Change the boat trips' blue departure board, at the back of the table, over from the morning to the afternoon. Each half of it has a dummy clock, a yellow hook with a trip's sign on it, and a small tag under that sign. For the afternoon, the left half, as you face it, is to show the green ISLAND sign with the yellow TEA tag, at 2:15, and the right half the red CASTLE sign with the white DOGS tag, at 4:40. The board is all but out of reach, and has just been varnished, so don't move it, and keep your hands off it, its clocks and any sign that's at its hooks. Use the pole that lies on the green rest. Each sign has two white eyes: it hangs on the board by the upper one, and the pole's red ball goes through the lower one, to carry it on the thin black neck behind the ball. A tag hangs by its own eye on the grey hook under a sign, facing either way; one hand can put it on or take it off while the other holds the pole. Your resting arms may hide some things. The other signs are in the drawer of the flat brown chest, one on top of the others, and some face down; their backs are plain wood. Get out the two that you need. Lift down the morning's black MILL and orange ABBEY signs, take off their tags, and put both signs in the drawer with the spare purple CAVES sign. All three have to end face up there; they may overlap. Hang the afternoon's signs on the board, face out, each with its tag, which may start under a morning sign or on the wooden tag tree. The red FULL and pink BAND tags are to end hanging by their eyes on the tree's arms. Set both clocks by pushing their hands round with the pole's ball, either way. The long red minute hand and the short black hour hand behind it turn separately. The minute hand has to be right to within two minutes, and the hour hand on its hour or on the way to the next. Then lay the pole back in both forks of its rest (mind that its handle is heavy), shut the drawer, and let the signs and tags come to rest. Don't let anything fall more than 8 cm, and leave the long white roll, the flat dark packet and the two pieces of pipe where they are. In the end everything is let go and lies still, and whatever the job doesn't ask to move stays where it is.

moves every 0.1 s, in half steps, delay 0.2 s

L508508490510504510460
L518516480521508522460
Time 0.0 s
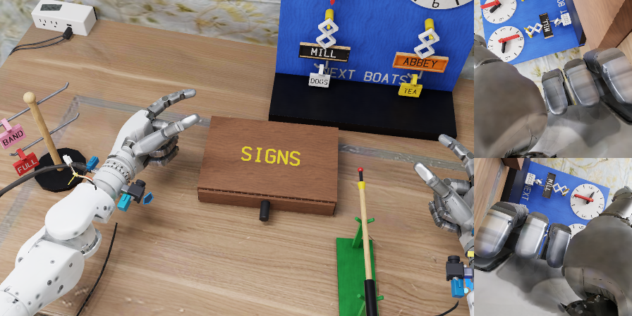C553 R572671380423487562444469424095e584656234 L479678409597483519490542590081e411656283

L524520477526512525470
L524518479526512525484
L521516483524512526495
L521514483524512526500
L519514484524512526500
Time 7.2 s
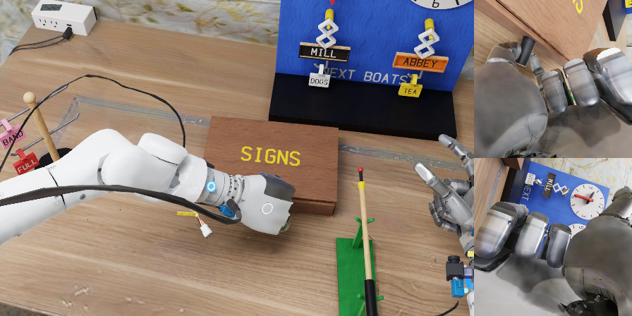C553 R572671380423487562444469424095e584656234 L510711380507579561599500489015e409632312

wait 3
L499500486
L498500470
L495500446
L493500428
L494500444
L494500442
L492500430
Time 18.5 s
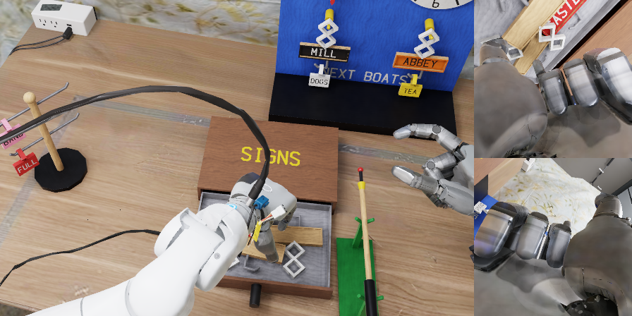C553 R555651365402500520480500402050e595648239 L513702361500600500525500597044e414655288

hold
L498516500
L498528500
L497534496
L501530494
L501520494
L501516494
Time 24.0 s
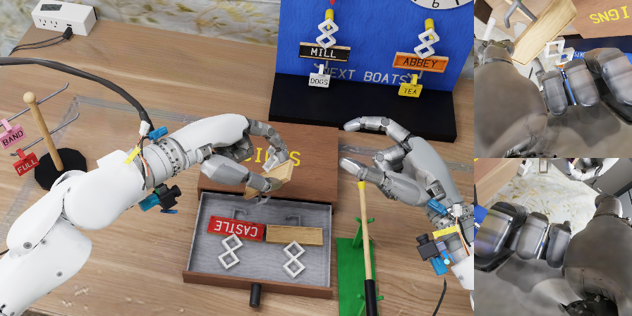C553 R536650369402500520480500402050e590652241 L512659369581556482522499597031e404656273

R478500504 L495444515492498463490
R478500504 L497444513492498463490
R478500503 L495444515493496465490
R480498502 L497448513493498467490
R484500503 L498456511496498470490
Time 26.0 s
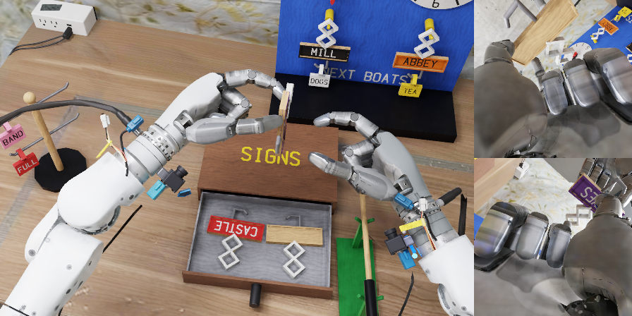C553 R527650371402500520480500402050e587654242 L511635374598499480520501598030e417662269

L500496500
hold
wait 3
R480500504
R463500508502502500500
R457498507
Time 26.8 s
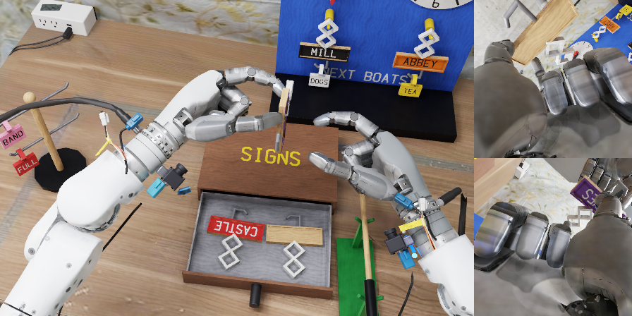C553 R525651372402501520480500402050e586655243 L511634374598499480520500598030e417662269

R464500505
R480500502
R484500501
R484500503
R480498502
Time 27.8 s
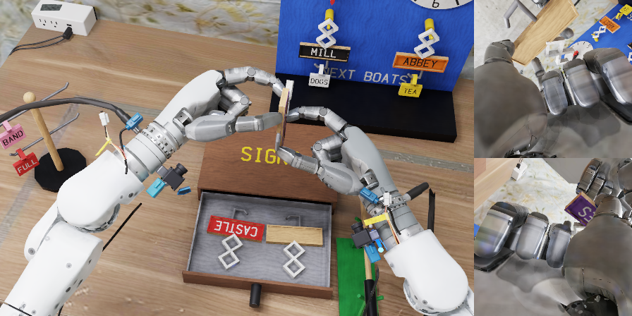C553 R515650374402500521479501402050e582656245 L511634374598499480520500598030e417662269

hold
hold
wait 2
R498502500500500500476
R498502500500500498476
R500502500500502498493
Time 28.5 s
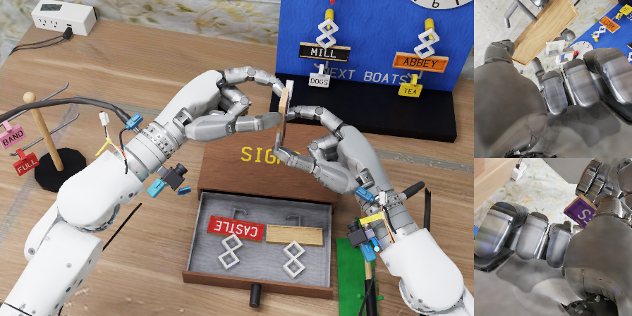C553 R514650374402500520480501402032e581657246 L511634374598499480520500598030e417662269

hold
hold
hold
R502502500500500500506
hold
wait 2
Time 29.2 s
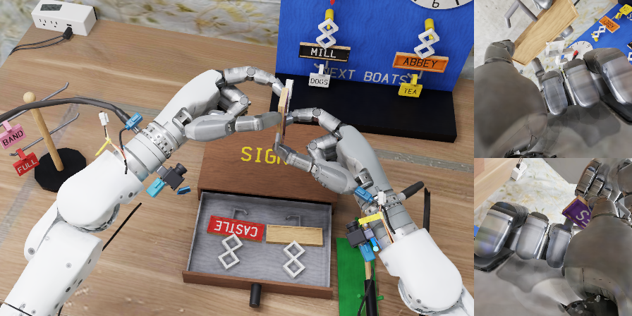C553 R514650374402501521479501402031e581657245 L511634374598499480520500598030e417662269

L500498500500500500521
L500498500500500500521
L500500500500500500512
R498496498
R498496498
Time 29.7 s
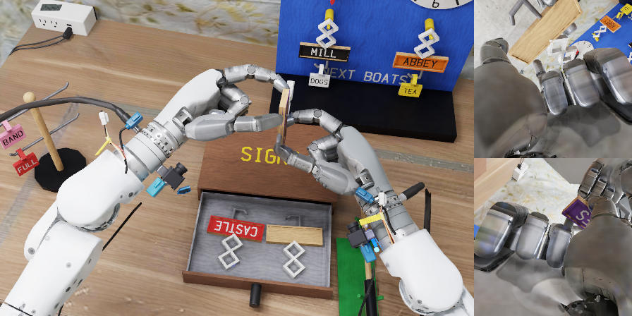C553 R514651374402501521479501402031e581657245 L511634374598499480520500598046e417662269

R498496500
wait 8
R508500498500500500490 L477500505
R516500497 L453500510
R529506494499498484490 L461524508503498516500
R539514490500494469490 L484550501507498531500
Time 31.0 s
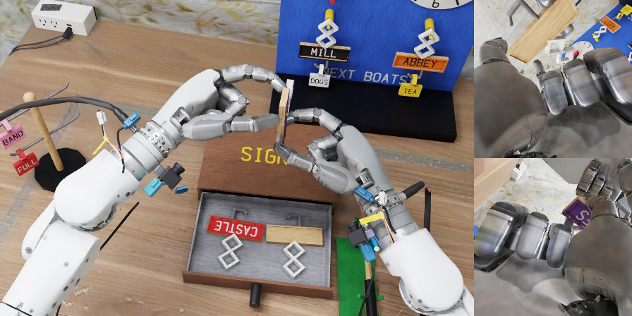C553 R515650373402503520480501402031e585654245 L507634375598501480520500598046e415661270

R545510489500492463490 L495560497507500535500
R543508491500494463490 L497558496505500536500
R543506491502494463490 L499558494505500536500
R543508489502492463490 L500556492508500537500
R543508491500492463490 L500558492508500537500
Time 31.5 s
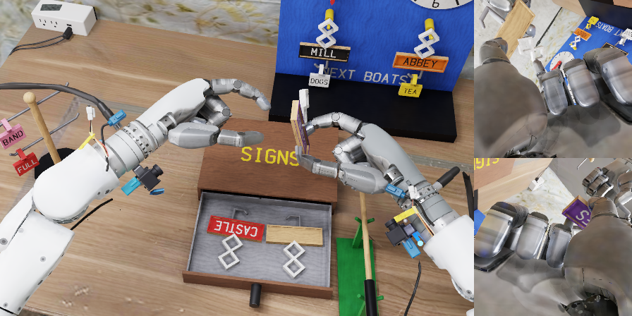C553 R525654370406533513488506401031e596647244 L505649375593532482519500598046e407658271

R542508493500494463490 L500558492505502536500
R542506493502494463490 L501556494505502536500
R541506491502492463490 L501554496507500535500
R543506491500492463490 L503552493507500535500
R543506491500494463490 L503554493507502535500
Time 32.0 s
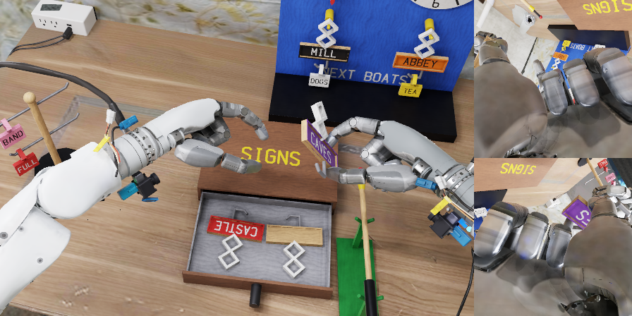C553 R535657367421561507498508400031e605636245 L504664375578561485518500598046e401654274

R541506491503494465490 L503552493507502535500
R539506492503492465490 L503552495507502535500
R541506491500492463490 L505552493507502535500
R541506491500492463490 L505552493507502535500
R539506492502492463490 L505552493507502535500
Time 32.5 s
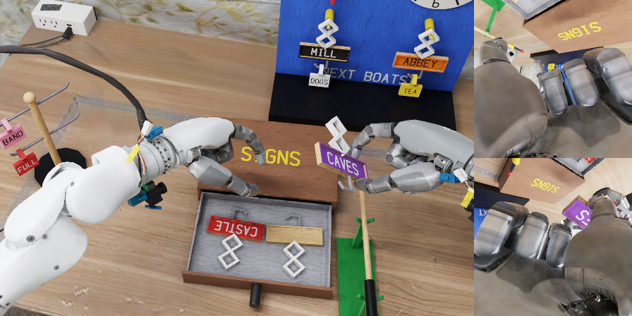C553 R544660365442581503507508401031e611628245 L504677374557581489519500598046e400651278

R539508492502494463490 L505552493507500535500
R539508492501494465490 L507552492507500535500
R539508490501492465490 L509552492505502534500
R522502496502494479490 L509530494504502520500
R518500496500496482490 L507526496504502518500
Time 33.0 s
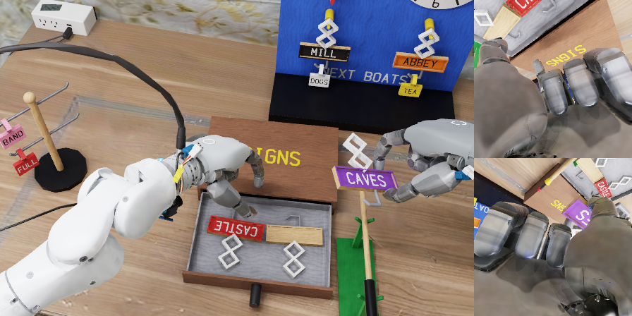C553 R554662362471596500516505401031e614620247 L504691373528596494518500598046e402650284

R523508493499496478490 L502532500504500522500
R523504495501496477490 L507532496504500520500
R514502497501498487490 L507518496502502510500
R512500498500498490490e496506501 L505516497500502508500
R516504497500498488490e496508503 L500516500502500512500
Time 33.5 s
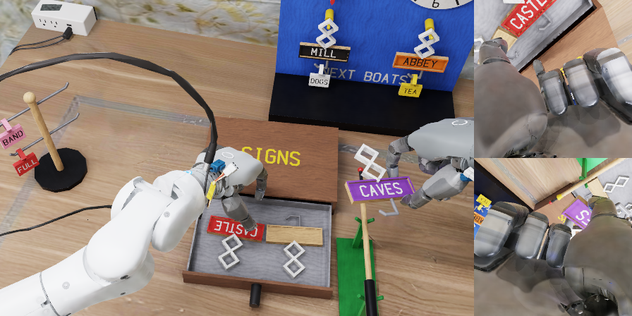C553 R558663361486599500520503402031e615618248 L504698372513599497519500598046e406651288

R510502498502498489490 L504516499502500512500
R510502498500498490490 L504514497502500510500
R509504496500498490490 L502514500502500508500
R510502498502498491490 L502514498502500508500
R509502496500498492490 L502514498502500510500
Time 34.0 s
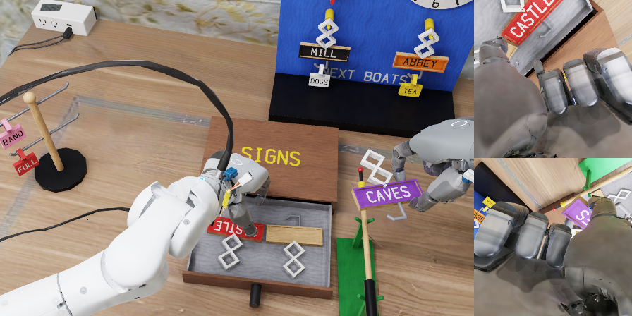C553 R561664360495600500522501402031e615618248 L504702372504600499519500598046e409651290

R508502498499498494490 L504508499
L504502499
hold
hold
hold
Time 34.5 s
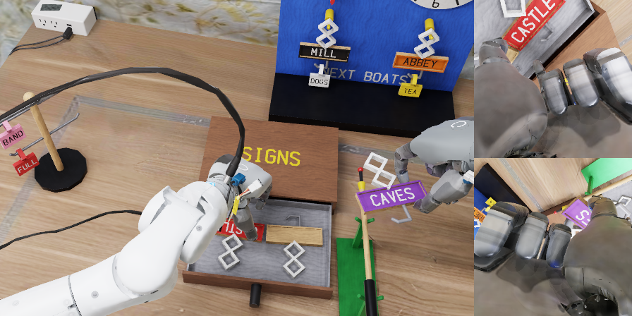C553 R562664360499600499523500403031e615617249 L504704372500600500519500598046e411652291

L500514502
L500526502
L500532498
L501530494
L501520496
L501516496
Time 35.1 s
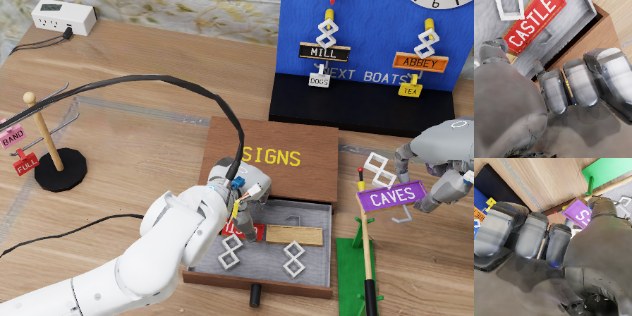C553 R562665360499600499523500403031e615617249 L504708373500600501518499598046e412652290

L501518496
L501520494
L501520494
L501518496
L501512496
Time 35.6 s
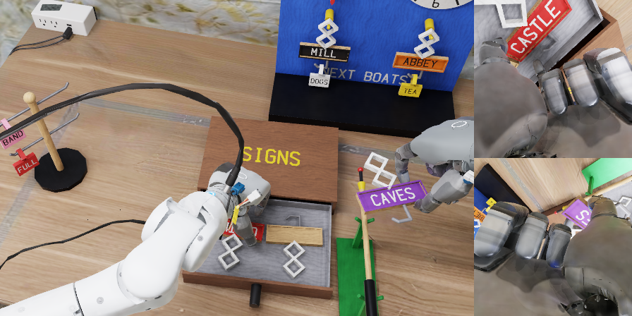C553 R562665360499600499523500403031e615617249 L504712373500600501518499598046e412653290

L501508494
L503504495
L503504495
L501504496
L500502498
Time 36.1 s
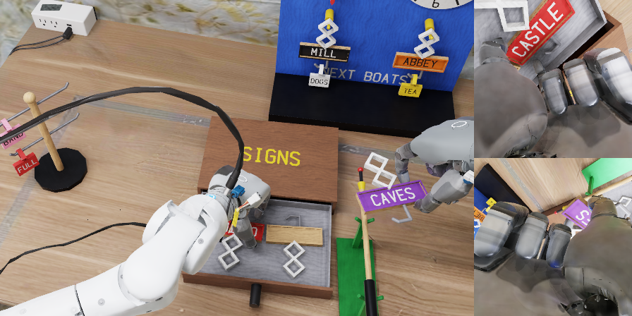C553 R562665360499600499523500403031e615617249 L504713373500600500518500598046e412653289

L500502498
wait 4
L500502500500500500478
L500504500500500500478
L500504500500500500493
hold
hold
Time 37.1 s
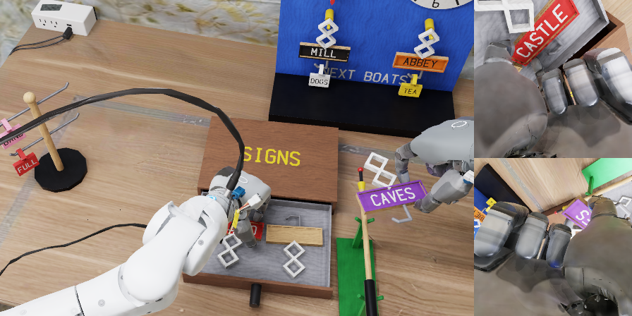C553 R562665360499600499523500403031e615617249 L505713373500600501519499598030e412653289

hold
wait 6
L500490498498500500473
L500476498498500500473
L500446502500500500473
L500420512
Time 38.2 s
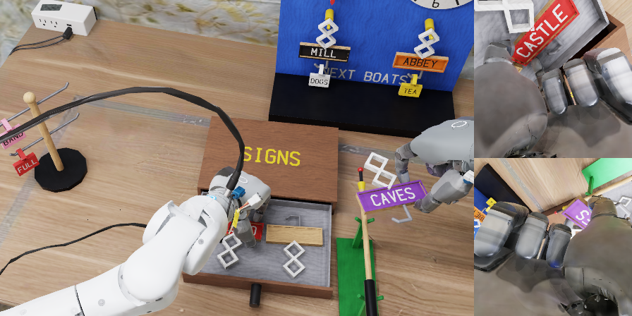C553 R562665360499600499523500403031e615617249 L504713371499600498519502598030e412652290

L502412540505510497490
L502418561505520497490
L496428578508522500490
L495440583508522500490
L496454568506518501490
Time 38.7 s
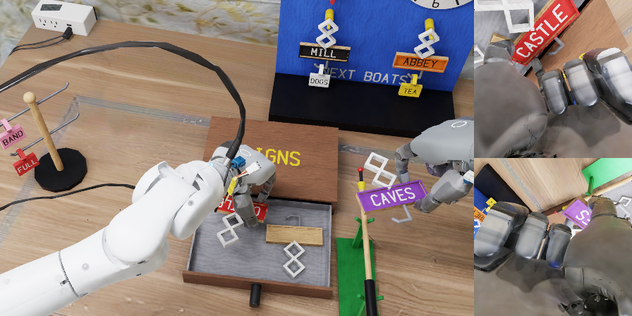C553 R562665360499600499523500403031e615617249 L506697378500600499531501595030e410647297

L494468571506518501490
L500480569504520499490
L495484566504518501490
L498484541504510501490
L502490530502508500490
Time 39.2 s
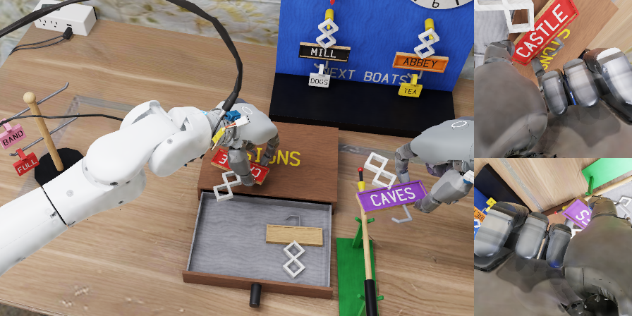C553 R562665360499600499523500403031e615617249 L505692394500600501548499588030e410638307

L506498529502510500490
L503498532502510500490
L503494526502508500490
L503494524502506500490
L506496519502506500490
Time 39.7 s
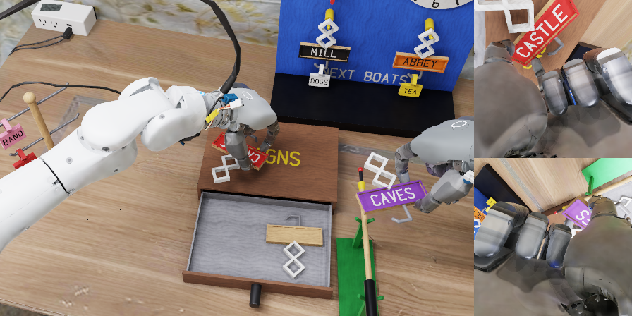C553 R562665360499600499523500403031e615617249 L505693399500600501554499584030e413634312

L506496519502506500490
L504494518502506500490
L504494518502506500490
L504494511
L506492507
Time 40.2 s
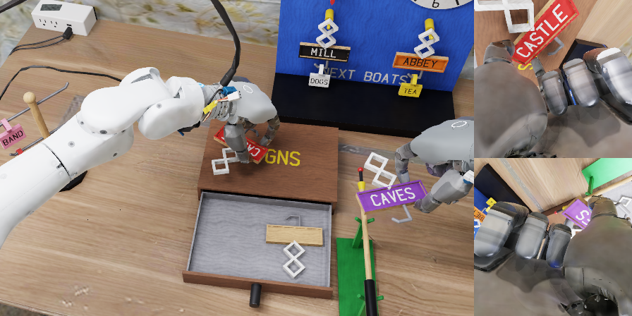C553 R562665360499600499523500403031e615617249 L505694403500600502558499581030e415632315

L505492503
L505492503
L502494502
L502494502
L502494502
L502496502
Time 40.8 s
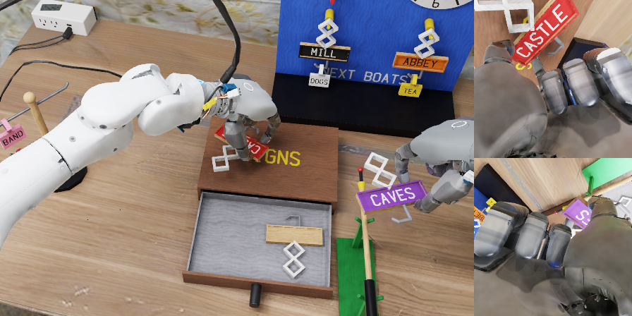C553 R562665360499600499523500403031e615617249 L505693404500600502558498581030e416631315

hold
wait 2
L500516500
L500530500
L498538498
L497536496
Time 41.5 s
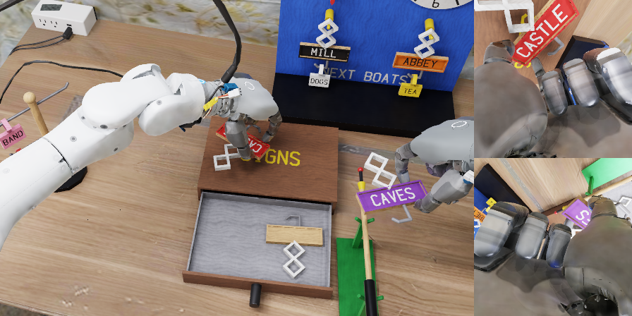C553 R562665360499600499523500403031e615617249 L506696405501600503559497581030e417632315

L497524496
L499520496
L500520498498500502490
L499522496
L500520498
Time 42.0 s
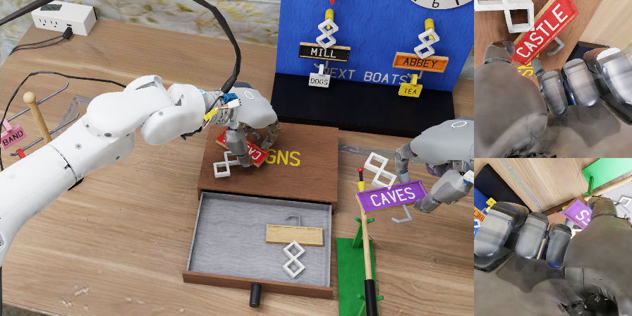C553 R562665360499600499523500403031e615617249 L506700404500600502559498581030e418633315

L500516500
L498514500
L500508498
L500504498
hold
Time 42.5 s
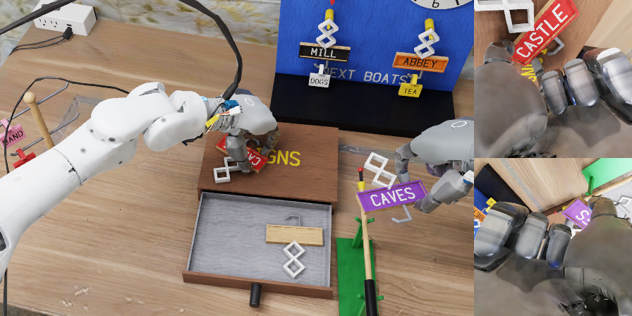C553 R562665360499600499523500403031e615617249 L506703404500600502559498581030e419633315

hold
L498504500
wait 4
L500502500500500500518
L500500500500500500518
L500500498500500500515
hold
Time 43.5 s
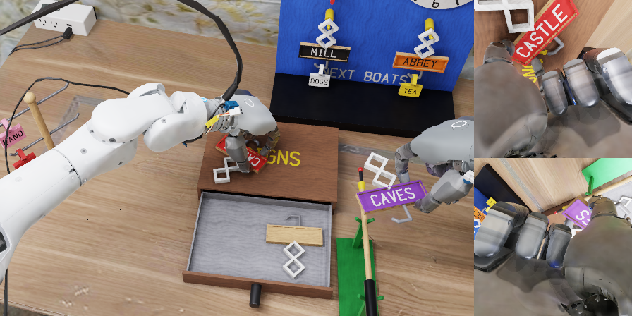C553 R562665360499600499523500403031e615617249 L506704404500600502559499581041e419633315

hold
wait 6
R476516501 L500488502
R449532502 L500476502
R438538499 L500470502
R438540497 L495454503
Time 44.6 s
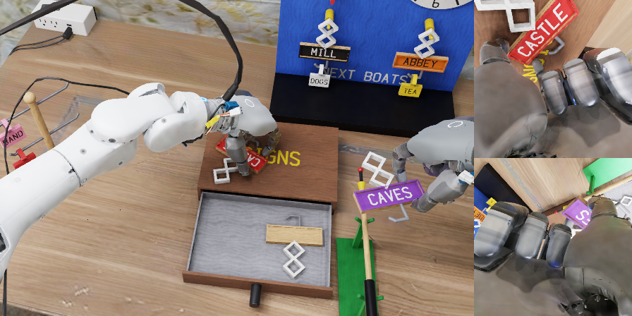C553 R558667361500600500522500403031e614620250 L506702403499600501559499581043e418633315

R438542497 L486440501
R438540497 L482436504
R440538496 L463448500
R440538498 L445456493
R438538497 L434466489
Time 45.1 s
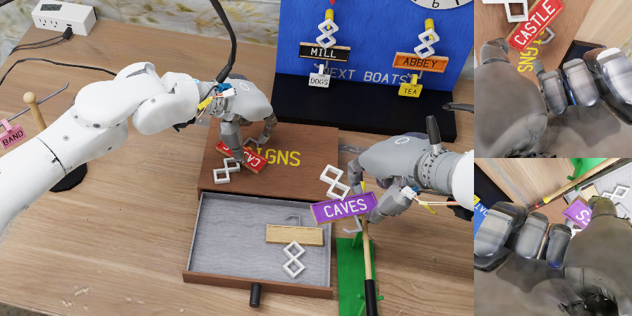C553 R543677361500600500523500403031e608629255 L500689403500600502559499581043e411630314

R438540497 L436468487
R438540497 L436468487
R440540498 L436468489
R440540498 L434468489
R438540499 L434466487
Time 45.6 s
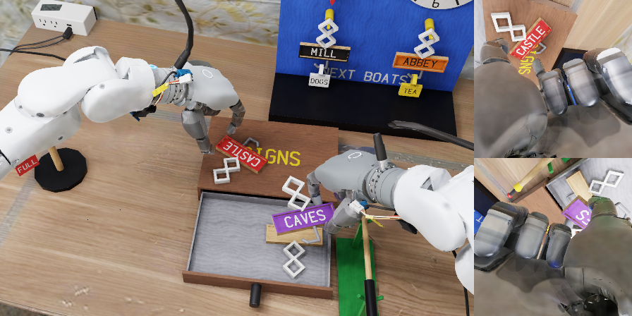C553 R530685362500600500523500403031e601636259 L486682400500600502559499581043e400626309

R440538498 L434468489
R441538500 L434468489
R441538500 L434468487
R445536499 L440468488
R465522499 L462480494
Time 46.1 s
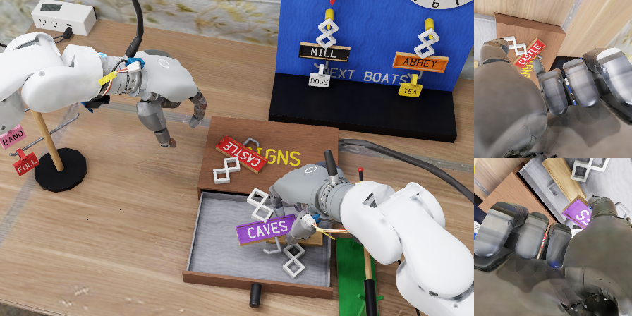C553 R514696362500600500523500403031e592643263 L468673396500600502559499581043e389620304

R473518499 L470484494
R474518503 L472484492
R471518500 L469484496
R477514499 L477488497
R484510501 L483490495
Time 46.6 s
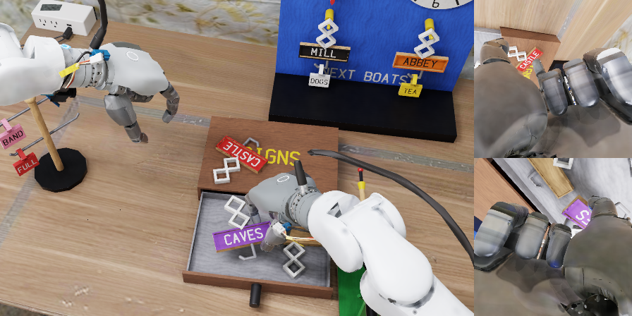C553 R507700362499600499523500403031e586647265 L461668395500600502559499581043e384615300

R486510501 L485490497
R488508500 L487492497
R488508500 L487492497
R488508500 L487492497
R488508500 L489492498
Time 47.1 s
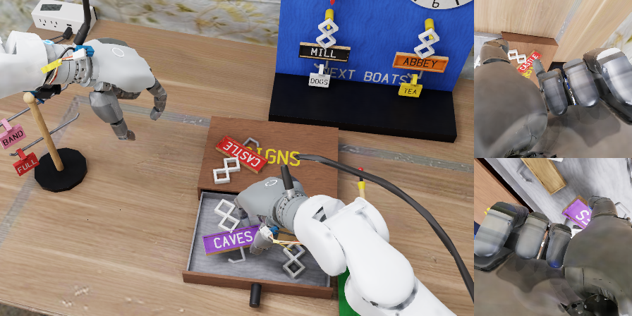C553 R503703362499600499523500403031e584648266 L457667394499600502558499581043e382613299

R494504501 L494496499
hold
hold
hold
hold
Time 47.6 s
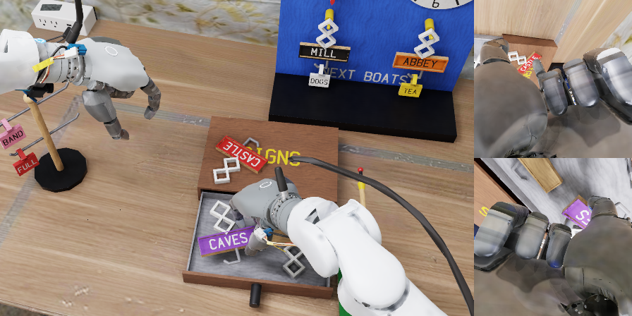C553 R502704363499600500523500403031e583649266 L456666394500600502559499581043e381612298

R500516500
R502528500502502502490
R501534494
R500532492
R501520494
R499516496498498502490
R497516496
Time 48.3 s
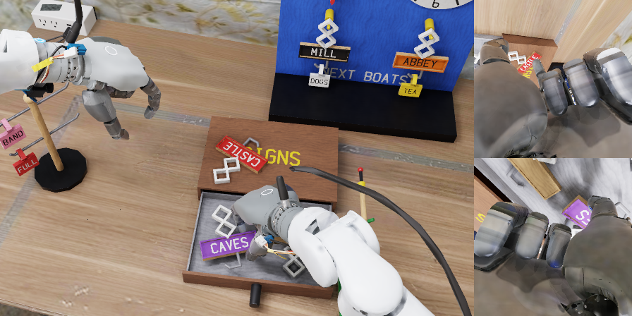C553 R503709363498600501522501403031e582649264 L456666394500600502559499581043e381612298

R502520498
R499518496
R497518495
R497514495
R499508496
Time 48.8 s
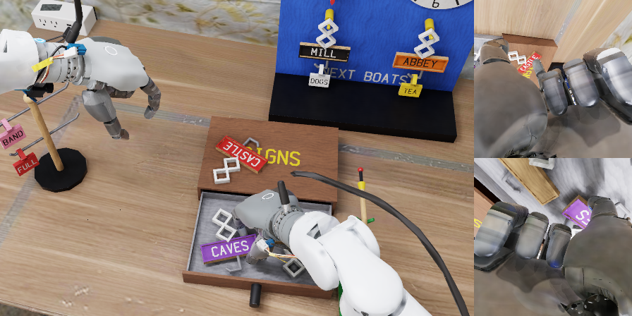C553 R503713363498600500523501403031e582650264 L456666394500600502559499581043e381612298

R499504496
R497502496
R497502496
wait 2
R500500498500500500516
R500500500500500500516
R500500500500500500509
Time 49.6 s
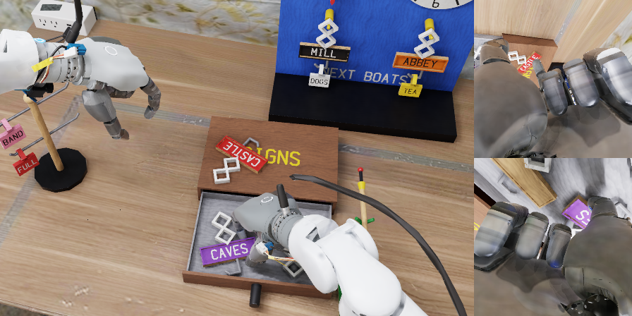C553 R502713362498600500523501403037e582650264 L456666394500600502559499581043e381612298

hold
hold
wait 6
R500484500
R500468500
R508444509502506500500
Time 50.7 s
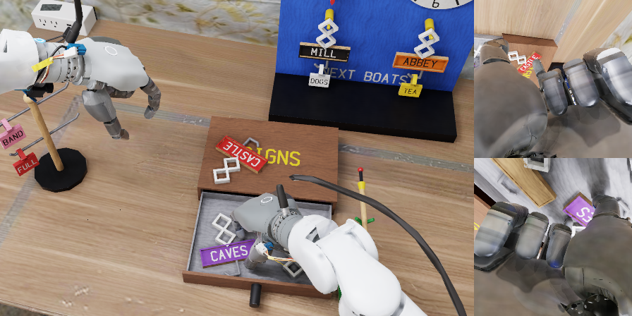C553 R502712362498600500523500403042e582650264 L456666394500600502559499581043e381612298

R515432513502510500500
R530456524502518500500
R539484529502522498500
R536502523500522498500
R517504511500512500500
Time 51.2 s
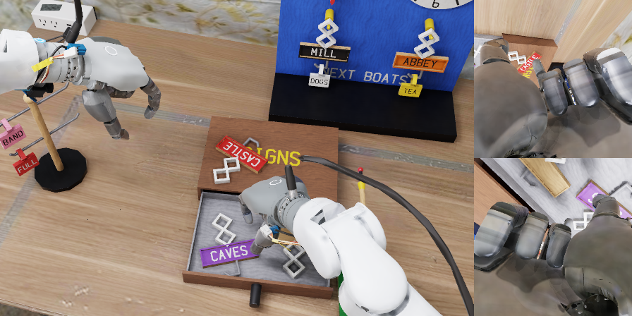C553 R508703366499600500512501401042e582649265 L456666394500600502559499581043e381612298

R514502509500510500500
R517502511500510500500
R519502510500510500500
R516502509500510500500
R512502508500508500500
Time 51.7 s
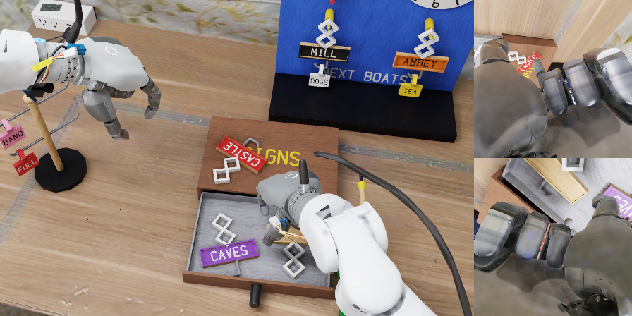C553 R513703368500600500501500400042e581650265 L456666394500600502559499581043e381612298

R512502508500508500500
R514502507500508500500
R512502508500508500500
R505502505
hold
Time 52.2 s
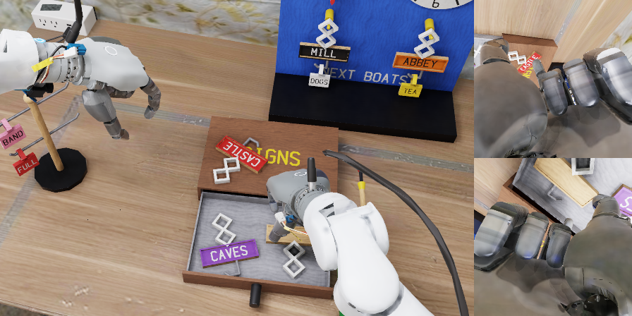C553 R516704370500600501494501400042e580650265 L456666394500600502559499581043e381612298

hold
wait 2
R502516500
R502528498
R501530496
R497526496
